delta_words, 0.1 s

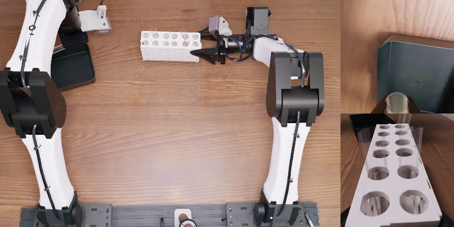R 64 834 434, -98 16 8, 8 1 100, 52. L -272 789 425, -15 99 7, 36 11 -93, 14. Camera 906, -1 97 26, 100 1 0

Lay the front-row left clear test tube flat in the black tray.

R close 41 L left 20 down 20 near 23 tipnear 9 cw 4 tipleft 6 close 14
